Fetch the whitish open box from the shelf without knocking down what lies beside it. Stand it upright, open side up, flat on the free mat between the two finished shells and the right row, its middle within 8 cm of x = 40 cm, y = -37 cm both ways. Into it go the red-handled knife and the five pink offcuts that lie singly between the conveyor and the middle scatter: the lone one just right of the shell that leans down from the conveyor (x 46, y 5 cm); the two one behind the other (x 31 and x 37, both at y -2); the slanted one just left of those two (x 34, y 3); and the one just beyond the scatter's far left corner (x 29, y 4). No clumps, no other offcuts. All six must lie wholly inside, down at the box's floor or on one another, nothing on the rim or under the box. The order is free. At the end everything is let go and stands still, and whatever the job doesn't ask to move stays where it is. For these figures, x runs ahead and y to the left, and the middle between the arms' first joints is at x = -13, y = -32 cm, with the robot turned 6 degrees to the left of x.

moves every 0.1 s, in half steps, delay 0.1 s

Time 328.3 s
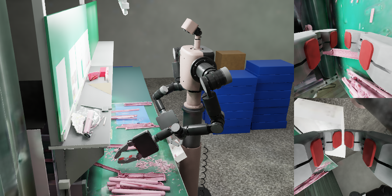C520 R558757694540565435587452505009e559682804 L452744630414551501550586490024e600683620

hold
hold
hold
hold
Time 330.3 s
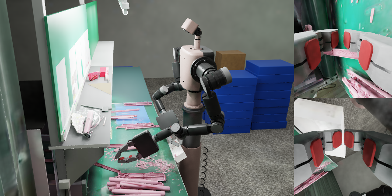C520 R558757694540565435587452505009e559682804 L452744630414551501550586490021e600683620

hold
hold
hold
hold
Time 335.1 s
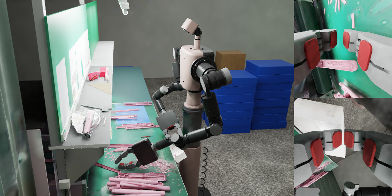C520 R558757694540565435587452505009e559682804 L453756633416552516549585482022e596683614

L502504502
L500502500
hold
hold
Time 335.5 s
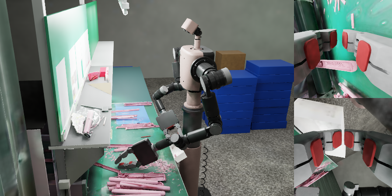C520 R558757694540565435587452505009e559682804 L452756633416552515549585482022e596683614

hold
L502502504
L499502508
L499502510500506500500
L499500508500510500500
L499500506500512500500
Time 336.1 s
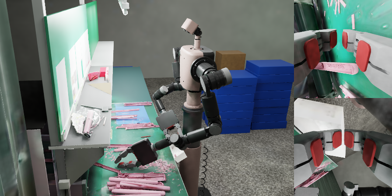C520 R558757694540565435587452505009e559682804 L452756635416552518549585481023e595683613

L499500506500512498500
L499500506498512498500
L499500508498514500500
L500502504498512500500
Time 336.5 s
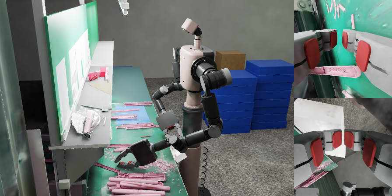C520 R558757694540565435587452505009e559682804 L452756637419553525547585476023e592681603

L499502506500512500500
L499500508500512500500
L499500506498512498500
L501500506498512498500
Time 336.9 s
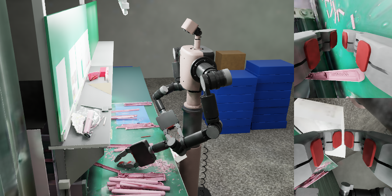C520 R558757694540565435587452505009e559682804 L452756638422553533545585472022e588679597

L499500506500512500500
L503500510500512500500
L505500515498512500500
L503502510498506500500
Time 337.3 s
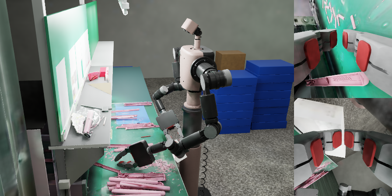C520 R558757694540565435587452505009e559682804 L452756640425553539543584468023e585677592

L505500509
L509500515
L507502511
L505502509
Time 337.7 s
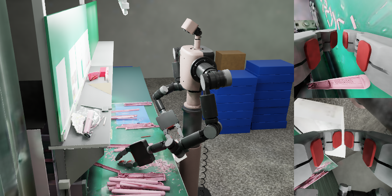C520 R558757694540565435587452505009e559682804 L453756642426554540542584466023e584677591

L507502511
L507500511
L505500511
L505502511
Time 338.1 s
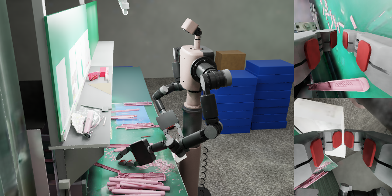C520 R558757694540565435587452505009e559682804 L454756644426553540542584466022e585677592

L507502509
L505500509
L505500507
L505500507
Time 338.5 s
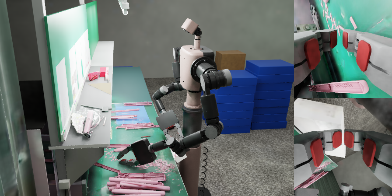C520 R558757694540565435587452505009e559682804 L455756646426553540542584466023e586678592

L503502506
L503502506
L504500504
L504500504
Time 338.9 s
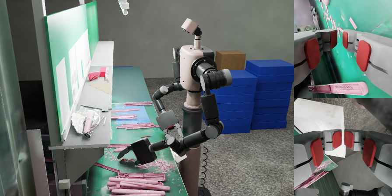C520 R558757694540565435587452505009e559682804 L456756647426553540542584466022e587678593

L502502504
L502502504
L504500504
L504500504
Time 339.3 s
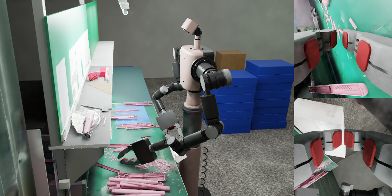C520 R558757694540565435587452505009e559682804 L456756648426553540542584466023e587678593

L504500504
L502500504
L504502504
L504502504
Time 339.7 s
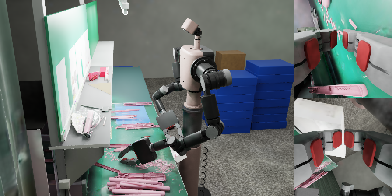C520 R558757694540565435587452505009e559682804 L457756649426553540542584466022e588678593

L502500504
hold
hold
hold
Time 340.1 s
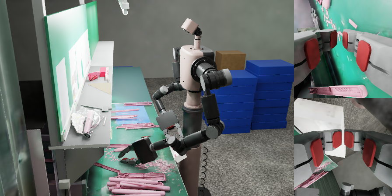C520 R558757694540565435587452505009e559682804 L457756650426553540542584466023e588678594

hold
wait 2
L505504509500504500500
L509506515500506500500
L509504515
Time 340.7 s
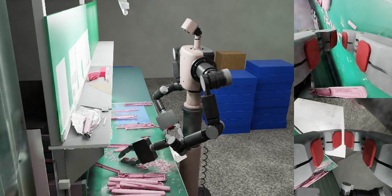C520 R558757694540565435587452505009e559682804 L457757651426553542541584465022e588679594

L510502517
L512502517502502500500
L510500517502504500500
L508500517500506500500
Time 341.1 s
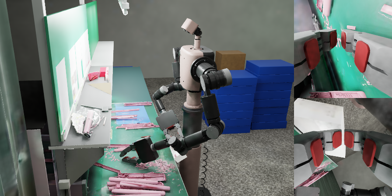C520 R558757694540565435587452505009e559682804 L459757654427553543541584465022e589679595

L510502519500506500500
L508502517500506500500
L508500517500508500500
L510500517500508500500
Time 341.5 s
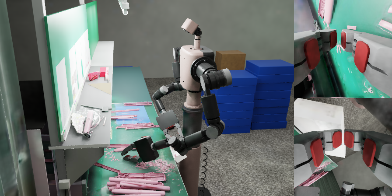C520 R558757694540565435587452505009e559682804 L461757658429553546539585464022e588679595

L511500515502506500500
L505500509
L503500506500506502500
L507500511500510502500
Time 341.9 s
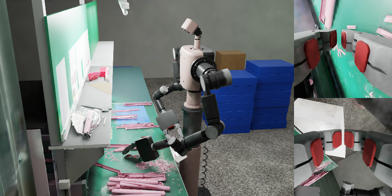C520 R558757694540565435587452505009e559682804 L463757661431552550537585462022e587678594

L505502507500508500500
L505500507500508500500
L505500507500508502500
L503500506500508502500
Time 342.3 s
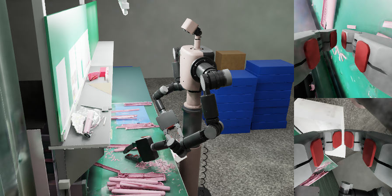C520 R558757694540565435587452505009e559682804 L465757663434551555533585460022e585678592

L502500504
L502500504502506500500
L504500504502508500500
L502500502
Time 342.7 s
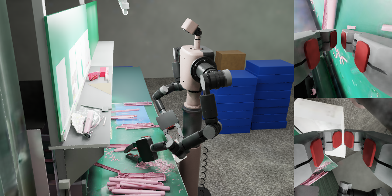C520 R558757694540565435587452505009e559682804 L465757665437550559531586460022e583677592

L502500502500502502500
L502500504500504502500
L502500504500504500500
L504500502500504500500
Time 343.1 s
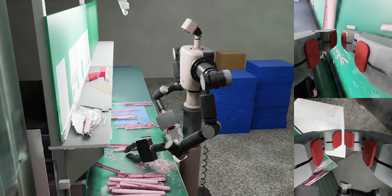C520 R558757694540565435587452505009e559682804 L466757665438550560529586459022e582677592

L504500502500504500500
L502500502500504500500
L502500502500504500500
L502500502500504500500
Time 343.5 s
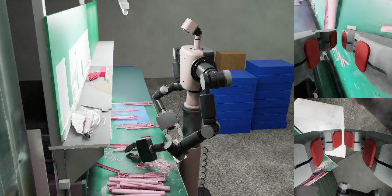C520 R558757694540565435587452505009e559682804 L466757666440550563528586458022e581677591

L502500502502504500500
L502500502500504502500
L502500504500504502500
L504500504
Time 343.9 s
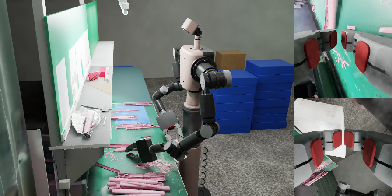C520 R558757694540565435587452505009e559682804 L467757667442549565526587458022e579676591

L502500502500504500500
hold
hold
hold
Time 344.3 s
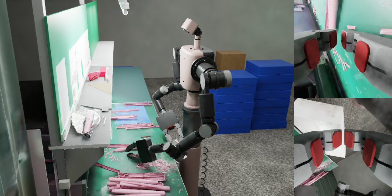C520 R558757694540565435587452505009e559682804 L468757668443549566525587457023e578676591

hold
hold
L504500504500510500500
L507500511500520500500
L505498509500518500500
